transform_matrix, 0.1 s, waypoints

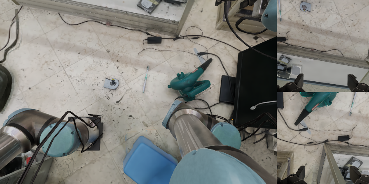R 471 -310 471, 34 10 -94, 5 99 12, 88. L 379 338 632, 50 0 -87, 1 100 0, 88. Camera 75 2 941, 17 2 -99, 0 -100 -2
right matrix: -0.940 0.052 0.338 0.471 0.090 0.991 0.097 -0.310 -0.330 0.122 -0.936 0.471; gripper: 0.088
left matrix: -0.868 0.010 0.497 0.379 0.011 1.000 -0.001 0.338 -0.497 0.004 -0.868 0.632; gripper: 0.088

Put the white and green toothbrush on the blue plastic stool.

right matrix: -0.962 0.083 0.261 0.496 0.117 0.986 0.120 -0.239 -0.247 0.146 -0.958 0.360
